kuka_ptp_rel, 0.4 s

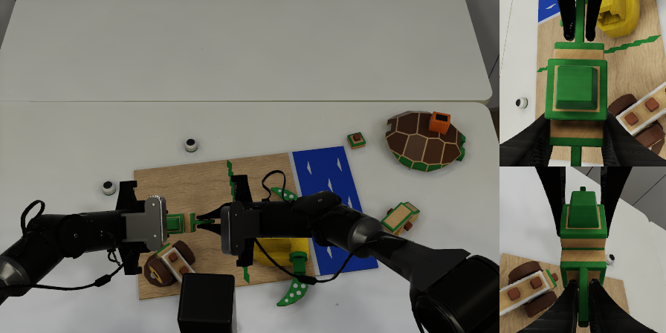R joints 39 97 -58 -89 -32 31, 265 69 203, 19 86 -47, 84 11 54, 5. L joints -24 64 -39 -25 29 86, 258 145 198, 52 -47 -71, -84 -11 -54, 31. Camera -239 -34 1082, 58 3 -82, 6 -100 0

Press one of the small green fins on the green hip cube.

R: PTP_REL {A1 -0.78, A2 -0.36, A3 0.41, A4 -0.73, A5 1.15, A6 0.15}
R: GRIP(0.0)
L: PTP_REL {A1 1.39, A2 -0.31, A3 0.34, A4 -0.48, A5 0.48, A6 1.24}
L: GRIP(0.0)
